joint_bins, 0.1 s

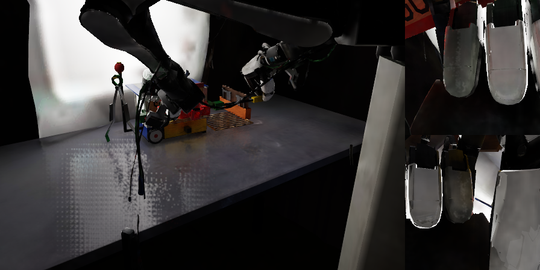R joints -26 -61 42 -86 -68 23, 431 -219 108, 15 10 -98, -98 18 -13, 14, tips 41 90 66, 42 50 71, 27 74 5, 41 73 -7, 56 69 -19. L joints 43 -64 51 137 62 -70, 482 128 110, 28 -58 -77, 86 -20 47, 35, tips 34 -103 74, 36 -43 77, 19 -74 13, 33 -75 -2, 47 -74 -14. Camera -288 583 412, 73 -56 -38, -61 -79 0

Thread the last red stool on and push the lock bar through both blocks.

129 125 129 130 126 127 0 128 128 128 128 128 128 128 128 128 128 128 128 128 128 128 127 128 128 128 128 128 0 128 128 128 128 128 128 128 128 128 128 128 128 128 128 128
